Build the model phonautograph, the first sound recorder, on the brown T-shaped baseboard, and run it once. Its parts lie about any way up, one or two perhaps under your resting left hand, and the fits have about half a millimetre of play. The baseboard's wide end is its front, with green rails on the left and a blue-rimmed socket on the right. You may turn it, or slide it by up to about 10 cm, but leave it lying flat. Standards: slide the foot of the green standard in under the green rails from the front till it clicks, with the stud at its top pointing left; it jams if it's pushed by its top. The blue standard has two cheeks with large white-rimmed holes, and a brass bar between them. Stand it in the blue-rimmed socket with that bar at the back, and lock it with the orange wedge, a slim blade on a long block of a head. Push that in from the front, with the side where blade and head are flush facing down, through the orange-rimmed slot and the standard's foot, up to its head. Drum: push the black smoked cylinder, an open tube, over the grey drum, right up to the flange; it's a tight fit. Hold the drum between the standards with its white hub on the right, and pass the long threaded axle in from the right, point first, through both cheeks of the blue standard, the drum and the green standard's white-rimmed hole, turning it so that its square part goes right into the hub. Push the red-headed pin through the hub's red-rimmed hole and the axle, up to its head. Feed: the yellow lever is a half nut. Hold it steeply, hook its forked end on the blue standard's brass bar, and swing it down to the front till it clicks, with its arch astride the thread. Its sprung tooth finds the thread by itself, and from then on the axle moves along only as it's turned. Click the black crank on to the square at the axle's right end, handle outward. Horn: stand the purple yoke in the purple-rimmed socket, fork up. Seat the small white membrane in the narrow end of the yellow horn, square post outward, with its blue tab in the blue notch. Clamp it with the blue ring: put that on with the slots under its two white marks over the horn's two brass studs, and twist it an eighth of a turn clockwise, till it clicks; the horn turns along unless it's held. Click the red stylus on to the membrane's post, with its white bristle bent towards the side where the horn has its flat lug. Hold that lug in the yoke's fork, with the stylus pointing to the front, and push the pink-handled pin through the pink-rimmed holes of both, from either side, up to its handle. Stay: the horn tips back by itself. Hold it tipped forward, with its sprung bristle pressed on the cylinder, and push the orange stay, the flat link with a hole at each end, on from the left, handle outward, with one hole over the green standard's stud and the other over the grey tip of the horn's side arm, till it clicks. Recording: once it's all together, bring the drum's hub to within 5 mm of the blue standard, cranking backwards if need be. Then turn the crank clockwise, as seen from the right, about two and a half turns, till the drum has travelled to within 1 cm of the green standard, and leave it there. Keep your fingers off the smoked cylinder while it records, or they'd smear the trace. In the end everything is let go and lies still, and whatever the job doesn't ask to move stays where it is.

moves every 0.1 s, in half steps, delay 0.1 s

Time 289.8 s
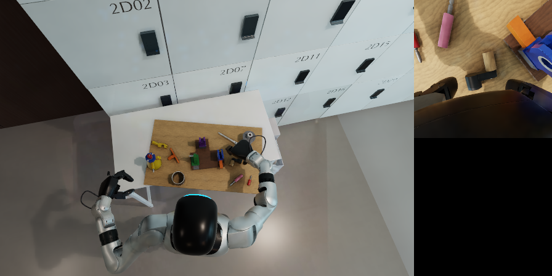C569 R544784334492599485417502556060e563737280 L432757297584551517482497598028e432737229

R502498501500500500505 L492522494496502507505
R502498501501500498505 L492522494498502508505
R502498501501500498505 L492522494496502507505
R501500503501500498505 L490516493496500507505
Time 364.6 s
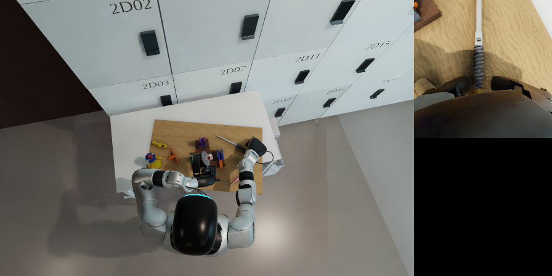C569 R556791348459588524546497589026e547746283 L502746321490518598551585489056e449730298

R494504499
R494504499
R494504499
R494504499
R494504499
R499490497
R505476494
R511462492
R514456494
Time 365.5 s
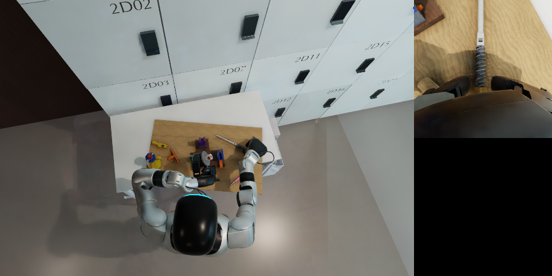C569 R557789347458587524546498589026e548746282 L502746321490518598551585489056e449730298

R516454494
R517456493
R512470495
R506486496
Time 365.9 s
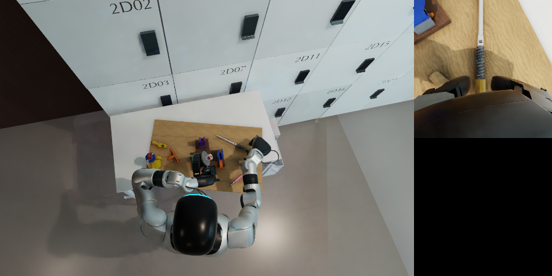C569 R559782346457587524545498589026e551747280 L502746321490518598551585489056e449730298

R505496498
R507498499
R507498499
R504498500
R504500500
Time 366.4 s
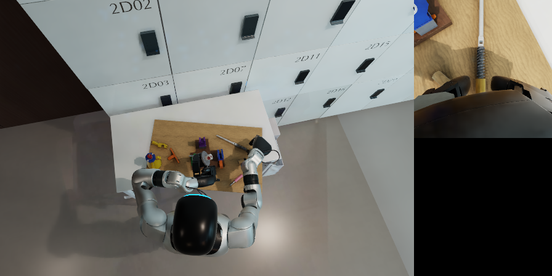C569 R559781346457587524545498589026e552747279 L502746321490518598551585489056e449730298

hold
hold
hold
hold
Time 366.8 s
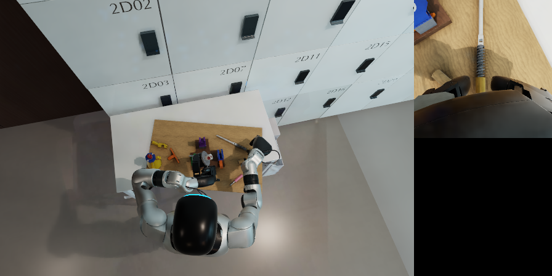C569 R559781346458588524546498589026e552747279 L502746321490518598551585489056e449730298

R499504502
R496510503
R495514502
R489516504
R489516504
